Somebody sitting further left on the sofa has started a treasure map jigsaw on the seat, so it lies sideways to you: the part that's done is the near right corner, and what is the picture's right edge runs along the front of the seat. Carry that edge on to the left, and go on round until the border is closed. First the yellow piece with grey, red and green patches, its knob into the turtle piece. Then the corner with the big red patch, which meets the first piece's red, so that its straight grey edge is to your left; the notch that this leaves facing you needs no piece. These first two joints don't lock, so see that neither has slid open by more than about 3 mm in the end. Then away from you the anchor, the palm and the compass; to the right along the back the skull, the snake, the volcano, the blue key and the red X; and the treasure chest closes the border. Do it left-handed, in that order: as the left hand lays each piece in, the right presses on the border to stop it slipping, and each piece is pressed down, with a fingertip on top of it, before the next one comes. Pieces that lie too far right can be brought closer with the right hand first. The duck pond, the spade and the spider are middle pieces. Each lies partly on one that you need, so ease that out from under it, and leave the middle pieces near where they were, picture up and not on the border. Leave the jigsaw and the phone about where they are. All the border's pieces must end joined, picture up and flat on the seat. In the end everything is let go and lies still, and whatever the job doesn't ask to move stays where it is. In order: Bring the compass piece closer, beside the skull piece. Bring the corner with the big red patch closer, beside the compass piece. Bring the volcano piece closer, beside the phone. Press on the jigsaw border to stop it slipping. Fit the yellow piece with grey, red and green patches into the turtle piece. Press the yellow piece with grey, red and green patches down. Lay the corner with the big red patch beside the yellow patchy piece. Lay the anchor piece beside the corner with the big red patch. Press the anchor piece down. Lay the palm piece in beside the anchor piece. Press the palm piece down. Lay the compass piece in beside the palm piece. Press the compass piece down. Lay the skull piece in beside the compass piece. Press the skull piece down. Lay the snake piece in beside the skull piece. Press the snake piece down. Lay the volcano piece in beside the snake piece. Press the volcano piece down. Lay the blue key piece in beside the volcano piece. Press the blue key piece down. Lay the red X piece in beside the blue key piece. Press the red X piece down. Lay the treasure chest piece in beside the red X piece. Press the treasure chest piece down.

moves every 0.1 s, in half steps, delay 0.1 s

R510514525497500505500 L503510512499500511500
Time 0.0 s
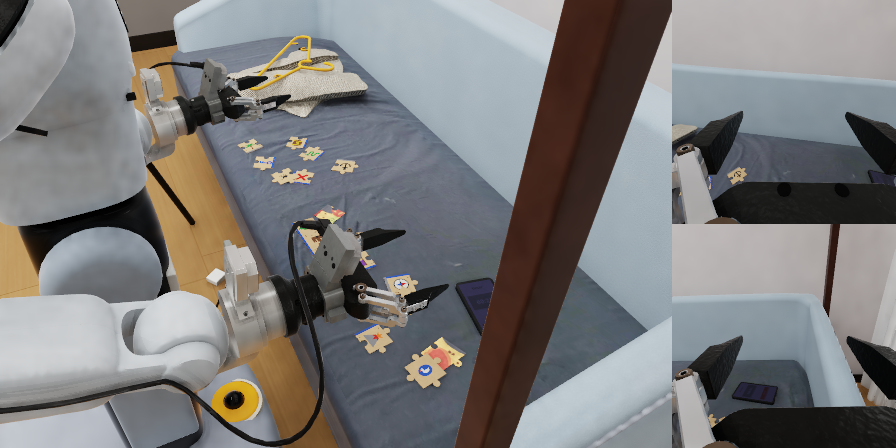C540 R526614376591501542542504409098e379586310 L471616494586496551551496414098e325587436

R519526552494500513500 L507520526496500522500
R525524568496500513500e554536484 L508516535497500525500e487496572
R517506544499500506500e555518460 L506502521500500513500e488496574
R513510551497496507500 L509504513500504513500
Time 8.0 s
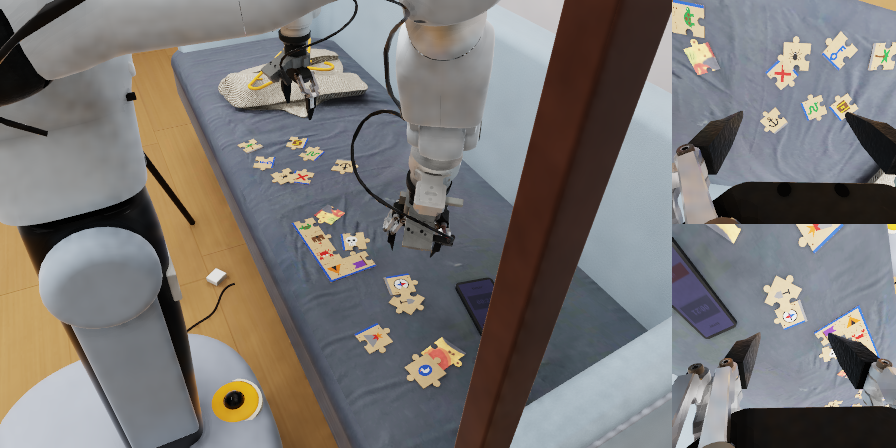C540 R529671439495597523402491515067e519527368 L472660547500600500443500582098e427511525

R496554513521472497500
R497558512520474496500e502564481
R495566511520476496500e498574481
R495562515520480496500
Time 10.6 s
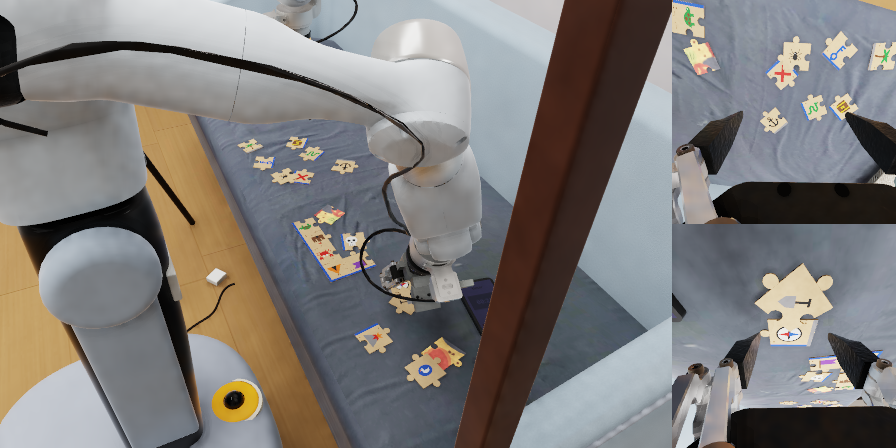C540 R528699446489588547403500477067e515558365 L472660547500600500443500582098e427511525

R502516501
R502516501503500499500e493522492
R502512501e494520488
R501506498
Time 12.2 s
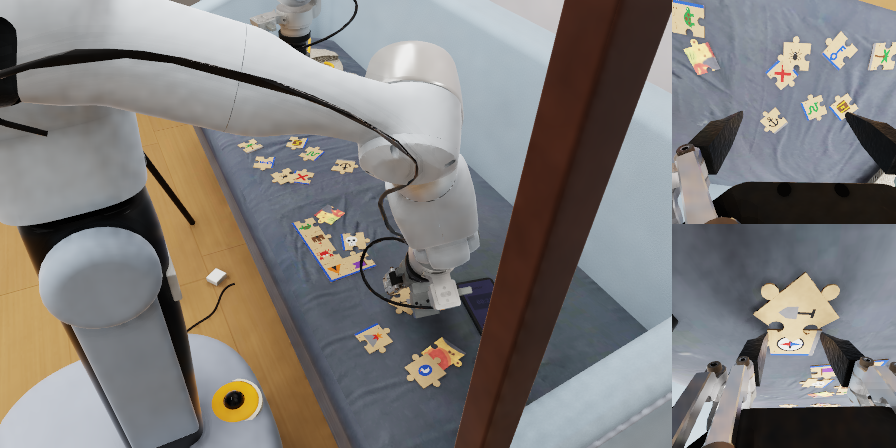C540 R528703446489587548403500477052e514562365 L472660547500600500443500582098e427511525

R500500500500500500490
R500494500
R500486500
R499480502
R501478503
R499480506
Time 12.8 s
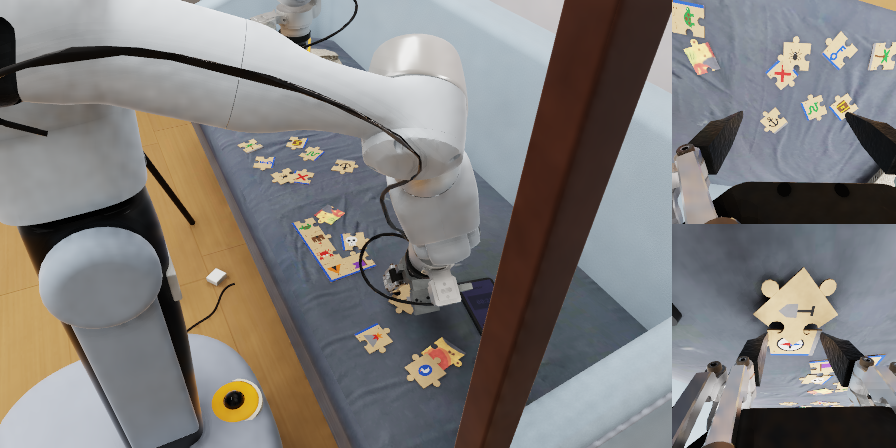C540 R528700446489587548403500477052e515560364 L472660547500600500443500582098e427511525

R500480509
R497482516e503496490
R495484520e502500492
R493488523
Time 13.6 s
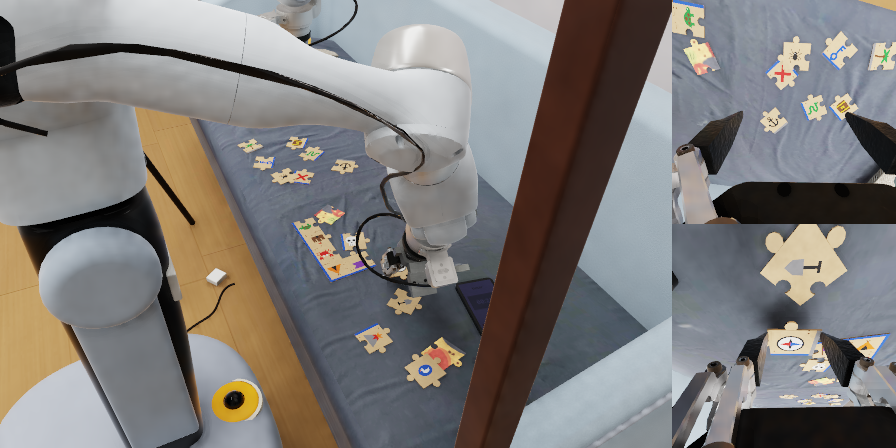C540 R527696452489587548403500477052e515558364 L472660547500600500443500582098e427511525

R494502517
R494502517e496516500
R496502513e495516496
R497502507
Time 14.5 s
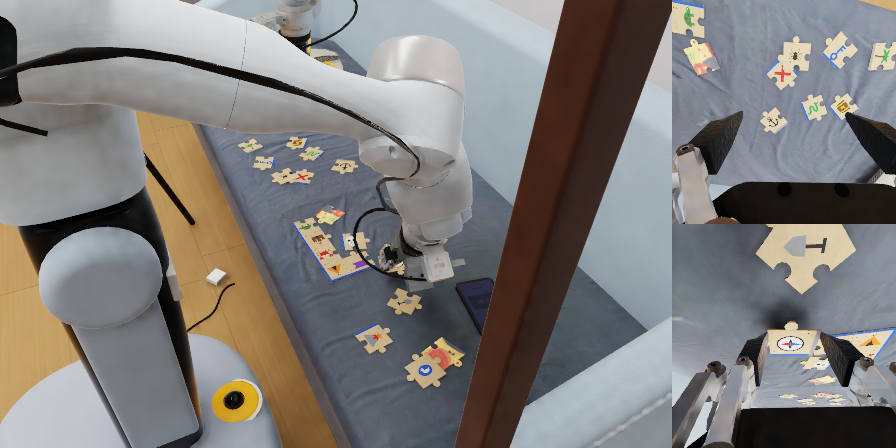C540 R526696455490587547402500479052e514561365 L472660547500600500443500582098e427511525

R484498541500526500490
R477500547499530502490
R476498549499530502490
R478498549502530501490e484536501
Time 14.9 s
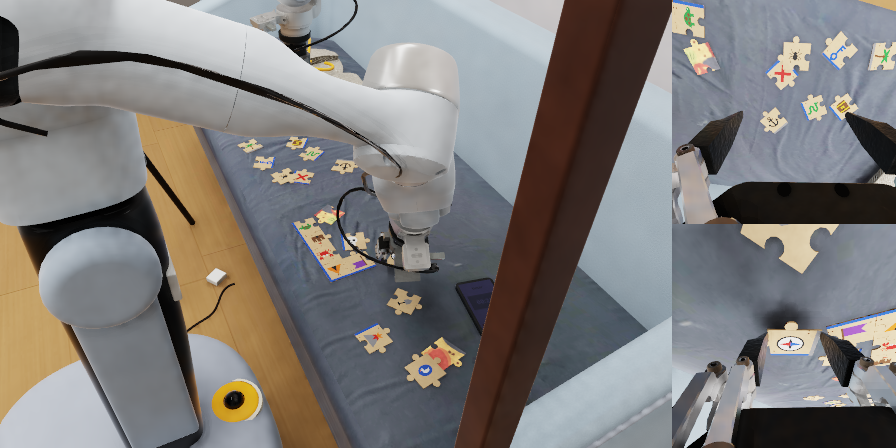C540 R526697462500588547400501499052e513564366 L472660547500600500443500582098e427511525

R477500547502532501490e480544499
R475504543503530504490
R480502532503518504490
R486508524504510502490
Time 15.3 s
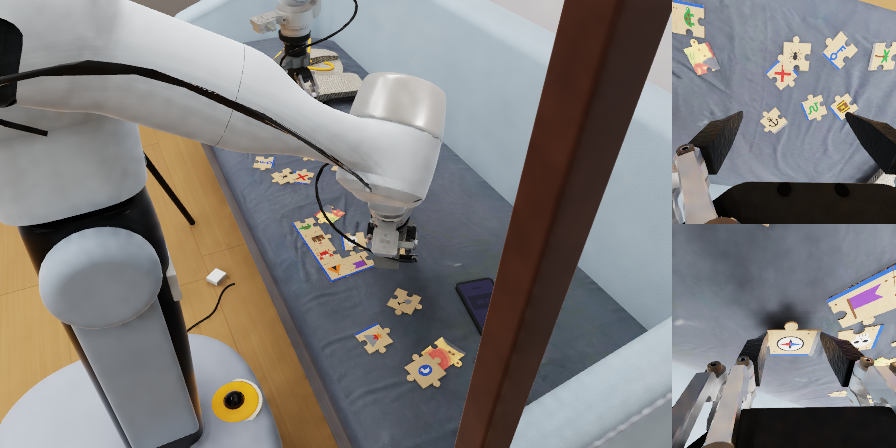C540 R524697470510588546402501520052e510570367 L472660547500600500443500582098e427511525

R496516513502510501490
R494518513502510501490
R493514514502508501490e483528503
R493512514500506500490e484528501
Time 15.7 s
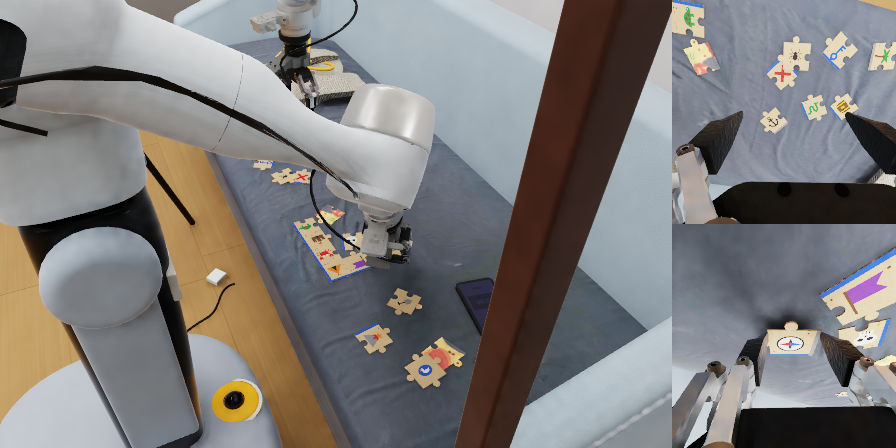C540 R523699472513588546404500527052e508574369 L472660547500600500443500582098e427511525

R494512513500508500490
R494512513502506501490
R493508510502504501490
R497504505
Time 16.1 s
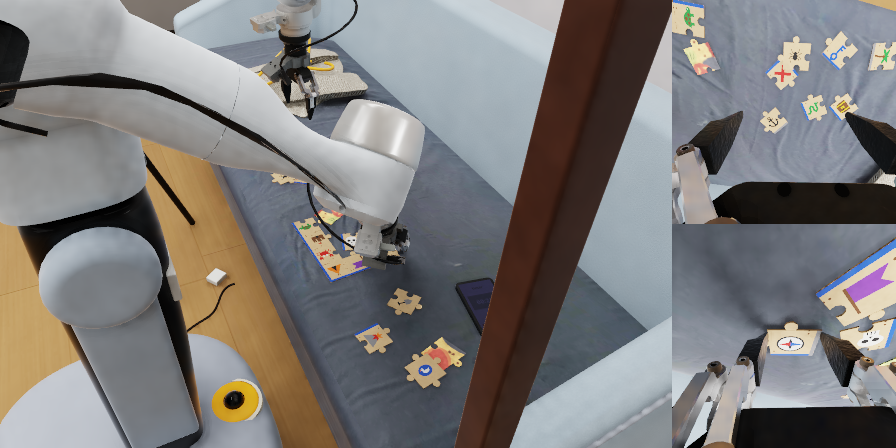C540 R523702474515588546405500531052e505578369 L472660547500600500443500582098e427511525

R497500505
R497498505
R497498505
R497498505
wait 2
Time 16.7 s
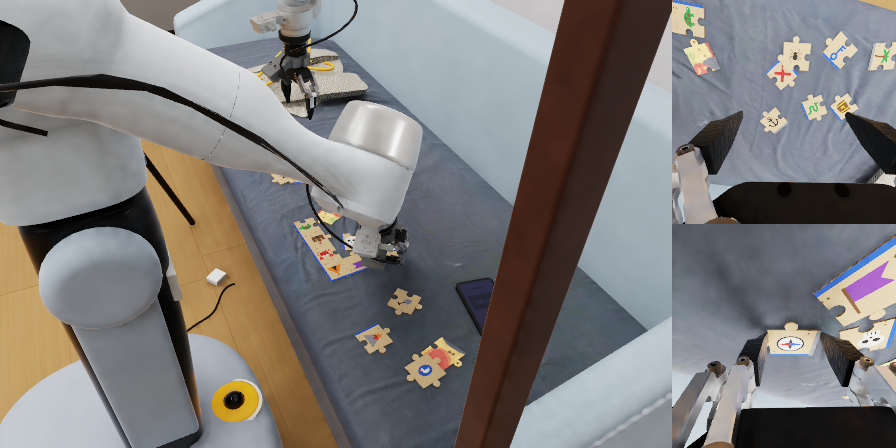C540 R522702474515587546405500531052e505578370 L472660547500600500443500582098e427511525

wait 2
Re509478518
Re516458536
R504500497e517446548
R504500495e511444554
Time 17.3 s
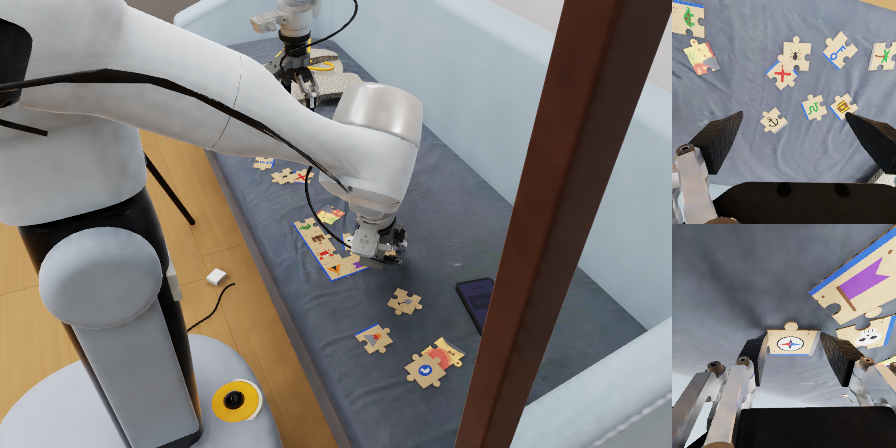C540 R522702475515587547405499532052e506574374 L472660547500600500443500582098e427511525

R504500495e508440562
R512500494e503438568
R514498494e495438573
R520498492e495452556
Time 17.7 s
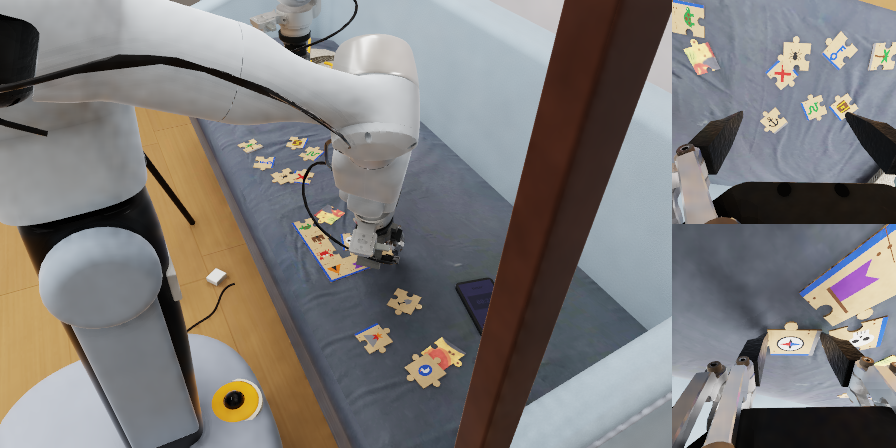C540 R520703475513587547405498531052e507566383 L472660547500600500443500582098e427511525

R521496493
R515496496
R512496499
R505498498
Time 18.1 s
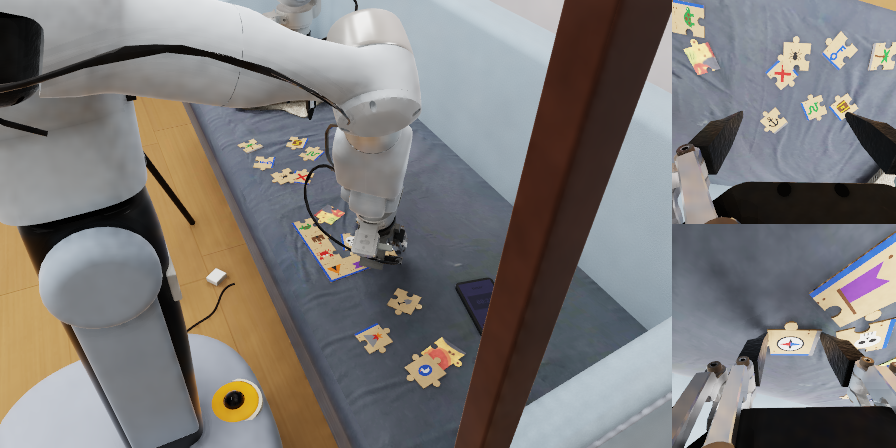C540 R522702475515587546405500531052e507562387 L472660547500600500443500582098e427511525

hold
hold
hold
hold
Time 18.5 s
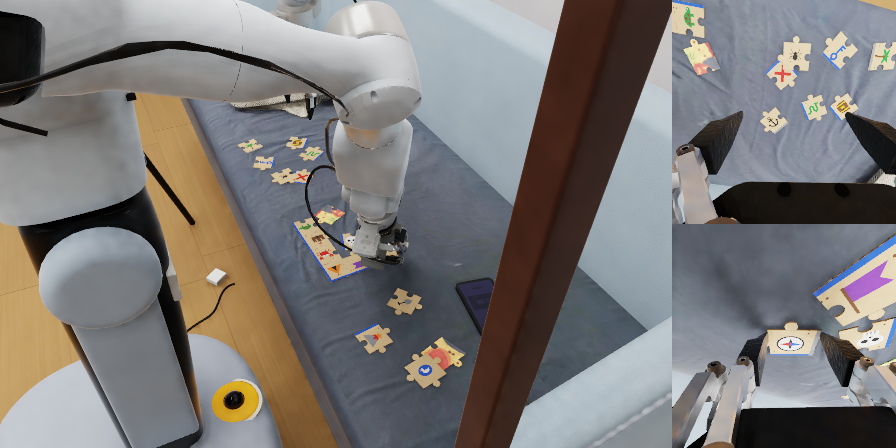C540 R522702474515587546405500531052e507561389 L472660547500600500443500582098e427511525

R500500500500502500514
R500500500500500500511
R500500500500500500508
hold
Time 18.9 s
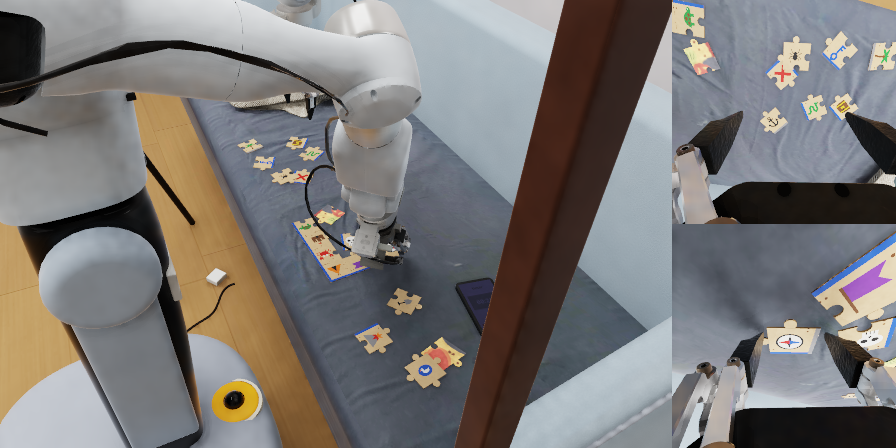C540 R522702474515587546405500532061e507561389 L472660547500600500443500582098e427511525

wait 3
R502492501
R502482501
R509470478499506502500e525486457
R517464455498512504500e535484433
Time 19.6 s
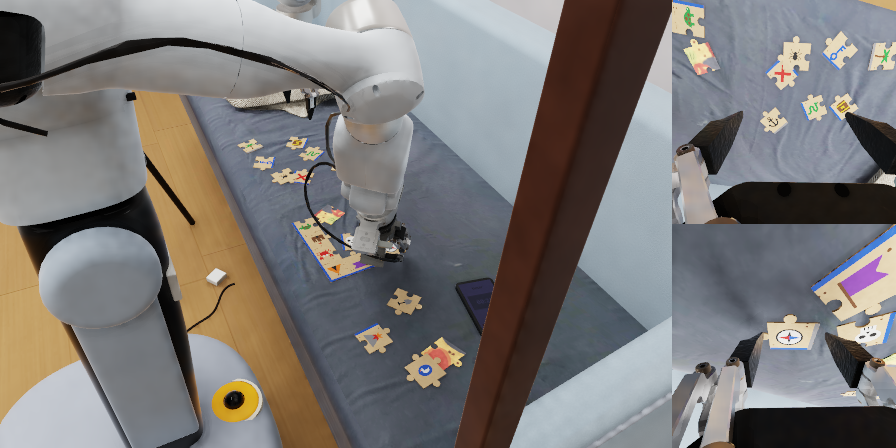C540 R522700474516587546405501532062e508559387 L472660547500600500443500582098e427511525

R524472436497518505500
R526482433496516505500
R523490435496516505500
R525494434496516503500e517502433
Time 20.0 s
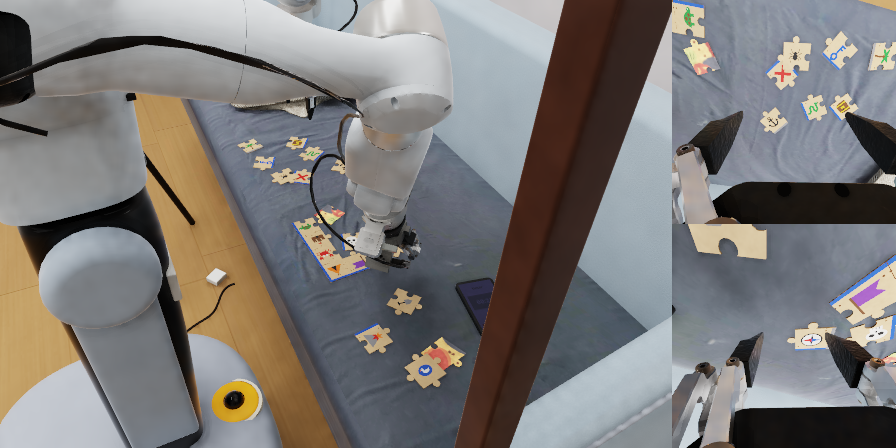C540 R527695462518589542409499542062e513556376 L472660547500600500443500582098e427511525

R524496432496518503500e515506427
R522500433497518505500
R519502434497516505500
R525500430496518503500
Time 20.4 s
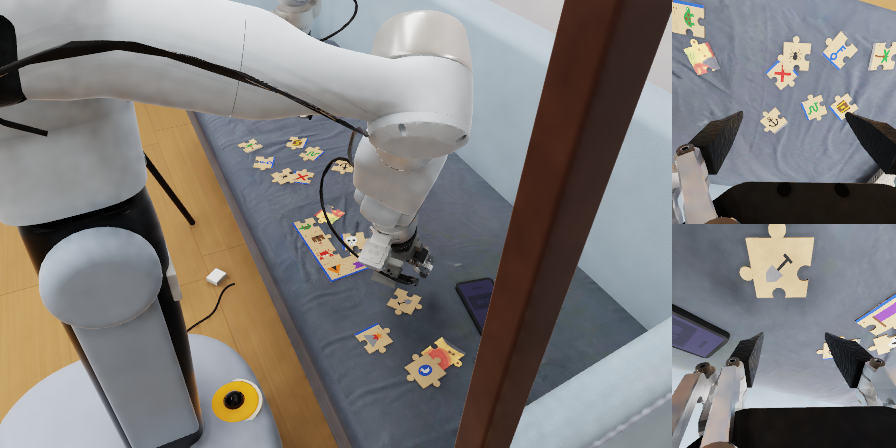C540 R532695449521590537414499552062e516555365 L472660547500600500443500582098e427511525

R526498433496518503500
R525500434498516504500
R527500431497518501500
R526500433497518501500
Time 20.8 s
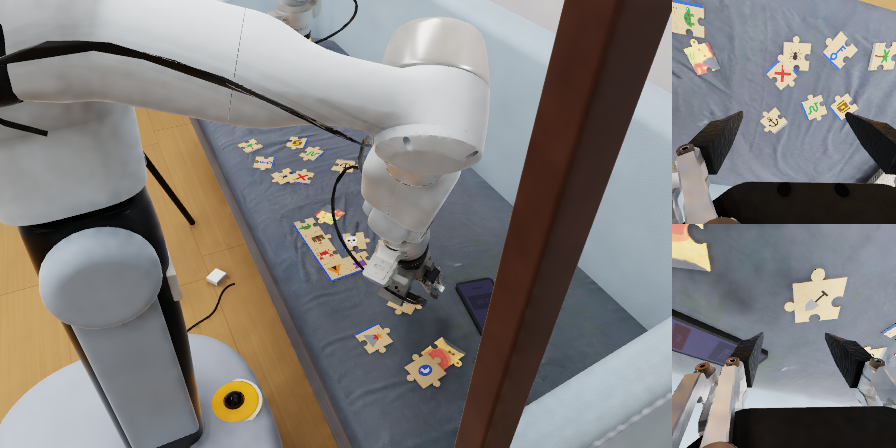C540 R537695436524591533421499561062e518554356 L472660547500600500443500582098e427511525

R523502434496516503500
R526504433496516503500
R524506436497516501500
R515504456500512500500
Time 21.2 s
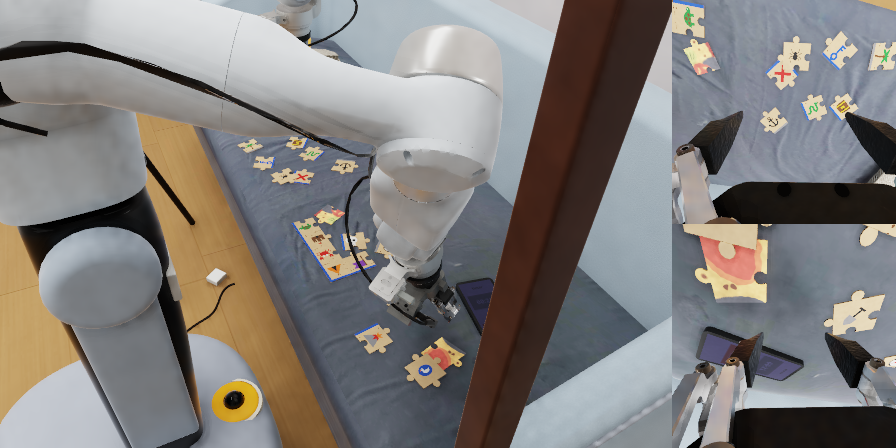C540 R543695424527592528429499570062e518553349 L472660547500600500443500582098e427511525

R509510467499508502500
R507516468497508501500
R509516469497508501500
R507514472499506502500
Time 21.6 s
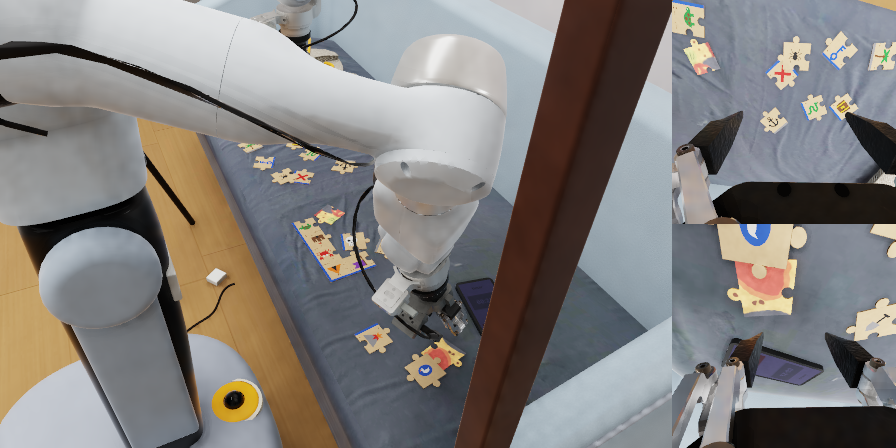C540 R545697418528592526433500574062e518553345 L472660547500600500443500582098e427511525

R507512477
R508510479498504499500
R507510481
R504508482500504500500
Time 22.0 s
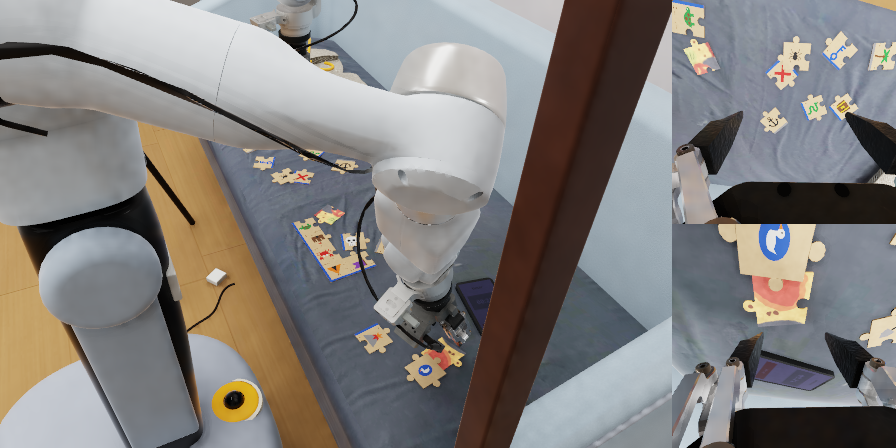C540 R546698414529592525435500576062e517554344 L472660547500600500443500582098e427511525

R505508480500506500500
R503508484
R502506492
R502502496
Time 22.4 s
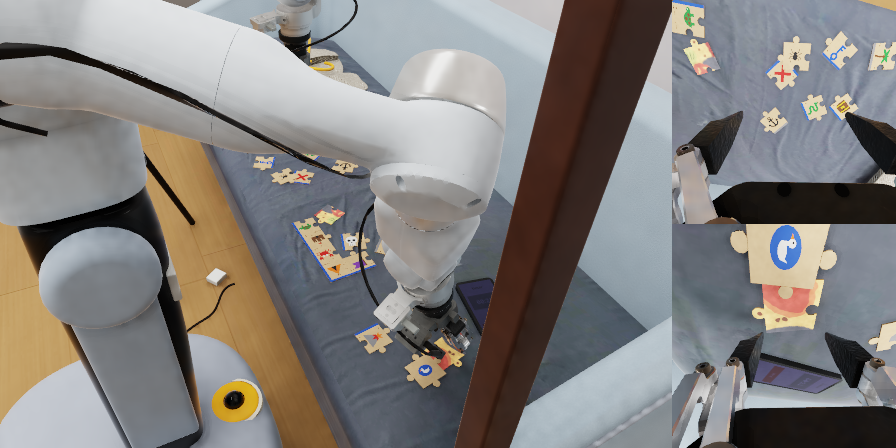C540 R547699412529592524437500577062e517555343 L472660547500600500443500582098e427511525

hold
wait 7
R503506499
R504512500
R503510499
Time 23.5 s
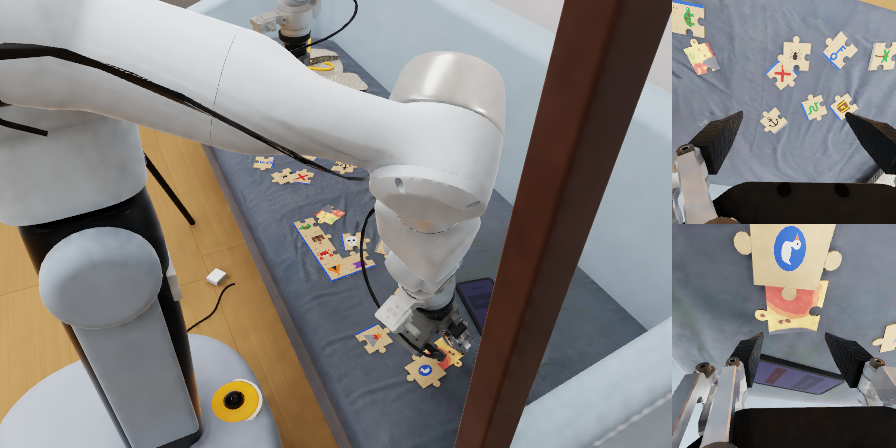C540 R548700411530592524437500578062e517555343 L472660547500600500443500582098e427511525

R498510504
R498512504
R498514504
R498508504
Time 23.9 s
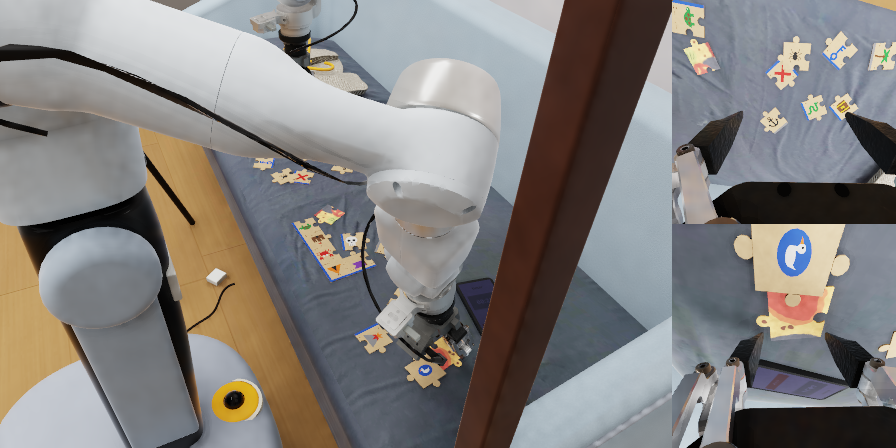C540 R548703411529593524437500578062e516557344 L472660547500600500443500582098e427511525

R498502504
hold
hold
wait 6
R500500500499500502479
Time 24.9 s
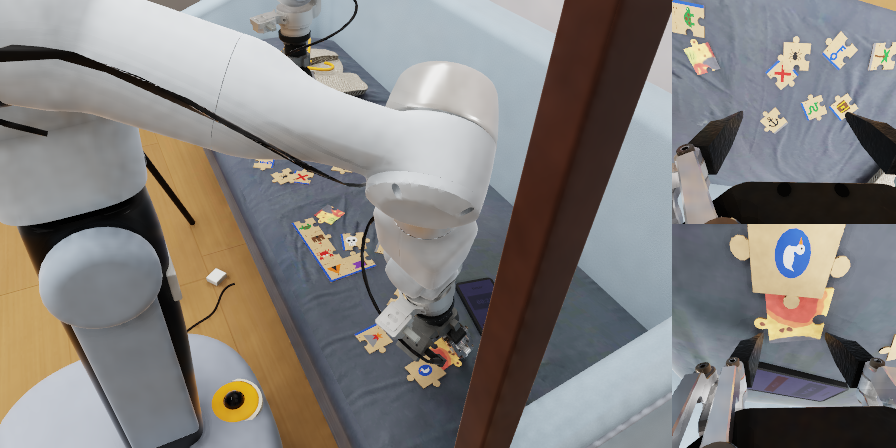C540 R548703411530592524437500578062e516557344 L472660547500600500443500582098e427511525

R500500500499500502479
R500500500500500500485
R498502499500500500492
R498502499500500500492
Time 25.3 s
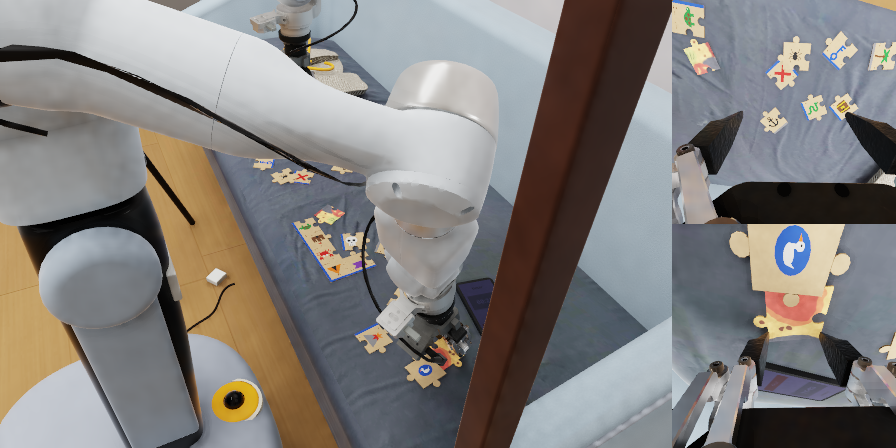C540 R548703411530592524437500578050e516557344 L472660547500600500443500582098e427511525

R499500497499500502492
R499494497
R498486499
R503480499
R507478499
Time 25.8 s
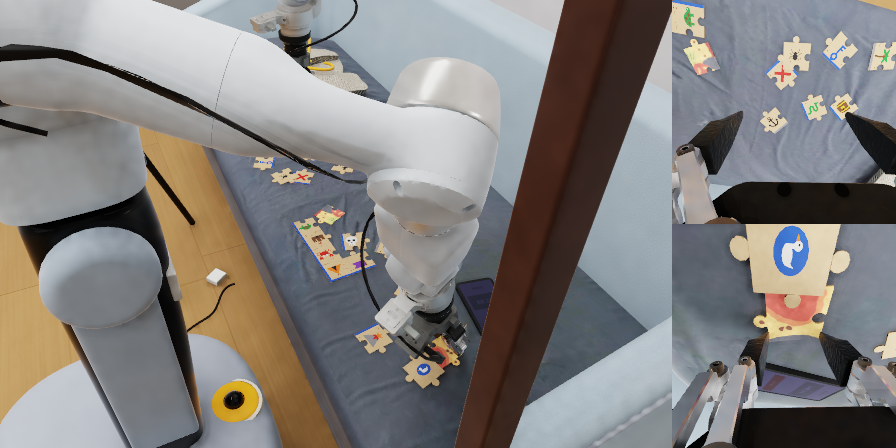C540 R547702411528593524437499578050e517556344 L472660547500600500443500582098e427511525

R511478501
R511478505
R515480510
R518482513
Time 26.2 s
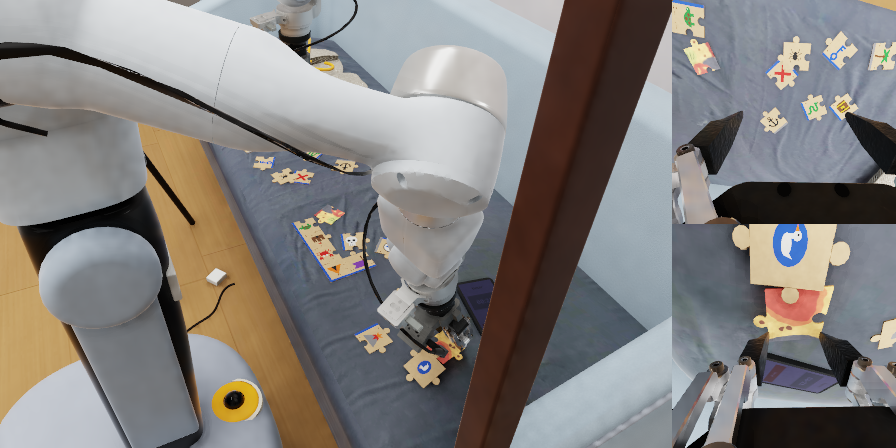C540 R548698412528593523437500578050e517554343 L472660547500600500443500582098e427511525

R523486518
R524490518
R521492517
R518496513
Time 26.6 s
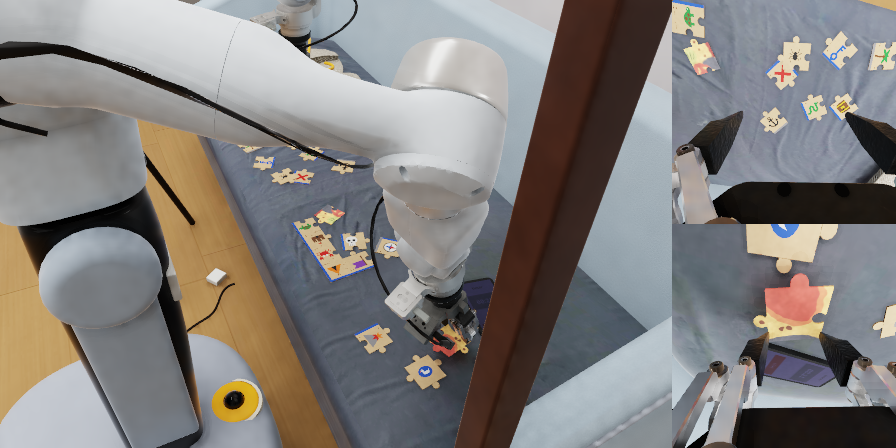C540 R550697414528593523437500578050e518553345 L472660547500600500443500582098e427511525

R516498512
R516498512
R514500511
R513498511
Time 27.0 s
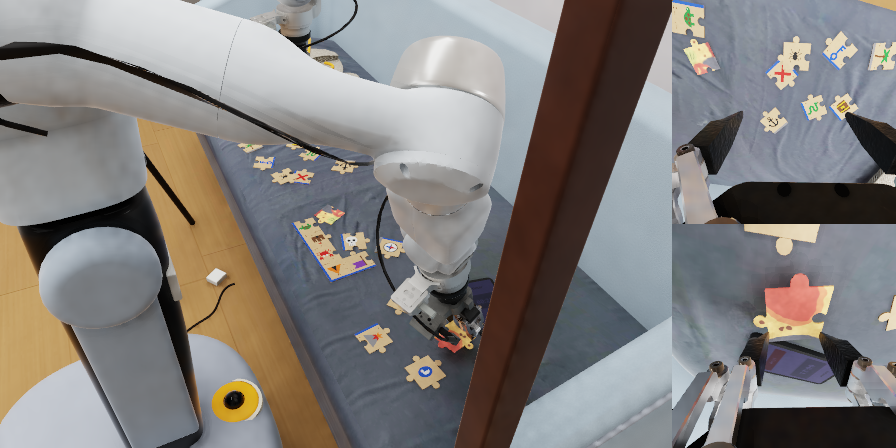C540 R553697416528593523437500578050e518554346 L472660547500600500443500582098e427511525

R508498506
R505498504
R504498502
R504498502
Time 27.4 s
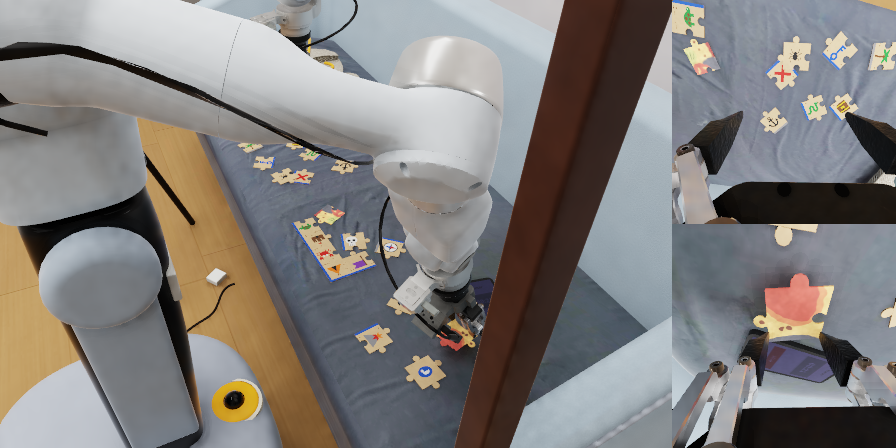C540 R554697417529593524437500578050e518554347 L472660547500600500443500582098e427511525

R504498502
R504498502
R504498502
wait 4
R491494518498490499490
R482490533497480501490
R472490553496470503490
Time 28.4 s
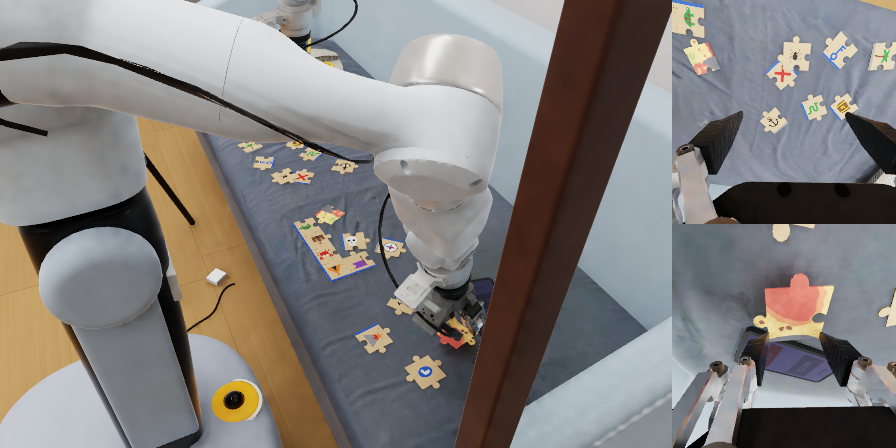C540 R553696419528593524434500575050e518554349 L472660547500600500443500582098e427511525

R468494558496466503490
R468496562497464501490
R469498560497464501490
R469500560498464499490
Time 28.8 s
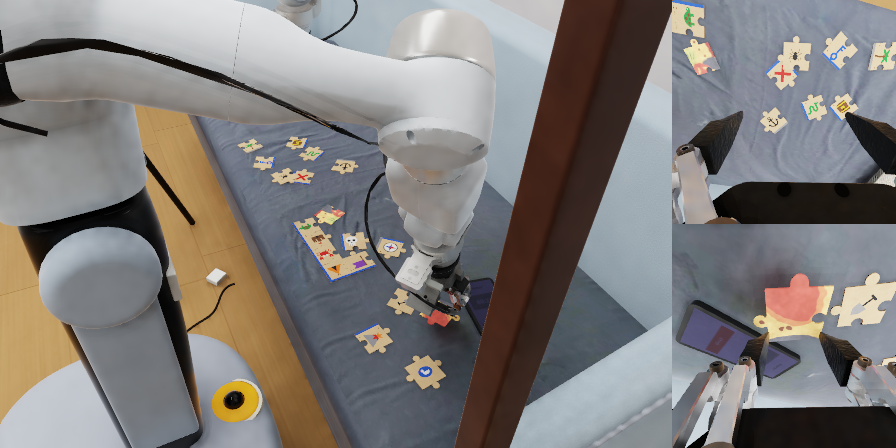C540 R546695431519594528418499557050e518552357 L472660547500600500443500582098e427511525

R470500561498462499490
R469500560498462499490
R472498562500464500490
R470500561501464498490
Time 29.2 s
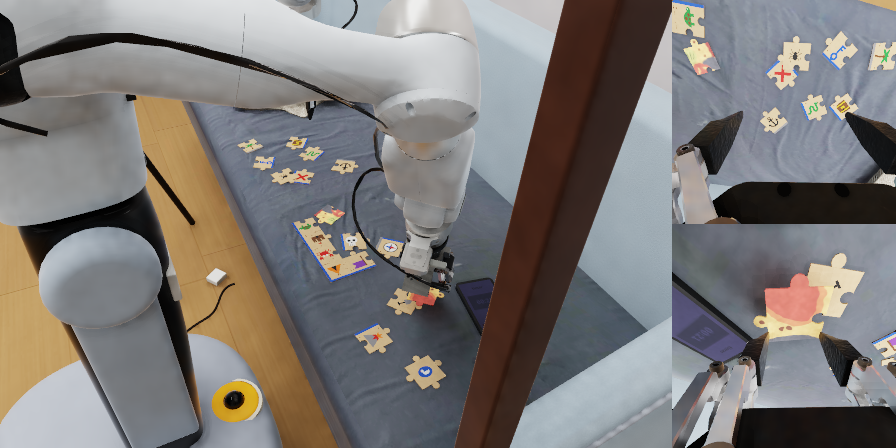C540 R538695444510594532406499533050e517552367 L472660547500600500443500582098e427511525

R471502559501464498490e487516536
R470508557503466499490e485524531
R475512552504474500490
R479512539503480499490
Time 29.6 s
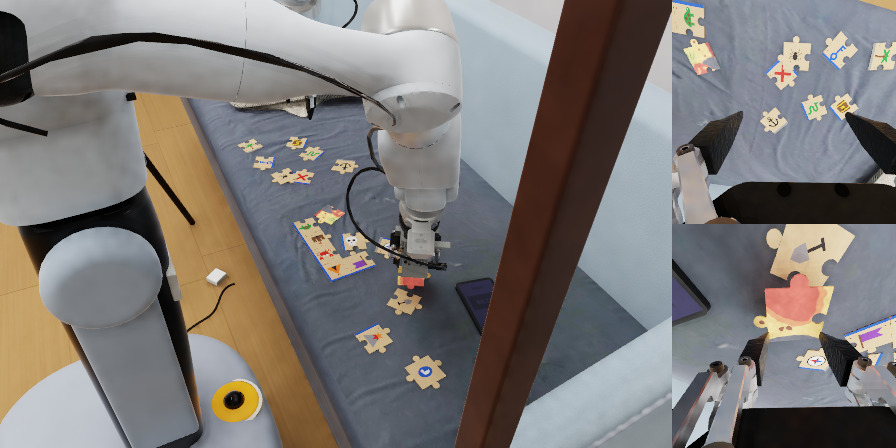C540 R532696456502594535400499509050e514554375 L472660547500600500443500582098e427511525

R487516527503484499490
R491520518503486499490e488532506
R494522513501490498490e487536498
R491518514502496501490
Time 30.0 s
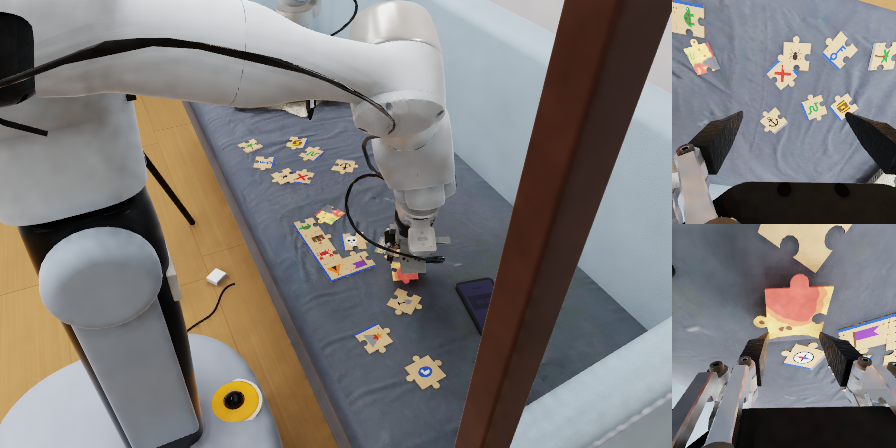C540 R529699462499593537400500497050e512558379 L472660547500600500443500582098e427511525

R493514510500496500490
R495512511501494498490
R495512511501492498490e492522498
R495514506500494500490e492526494
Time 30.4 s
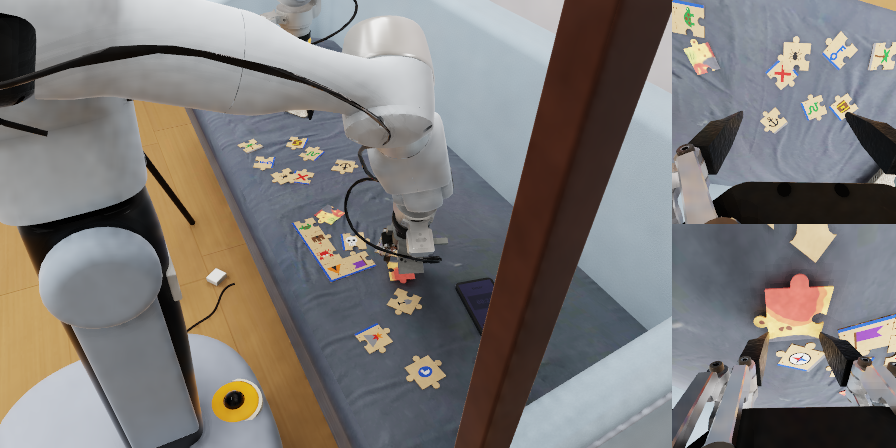C540 R528701464498593537400500493050e510562380 L472660547500600500443500582098e427511525

R495510506502498501490
R500506500
hold
hold
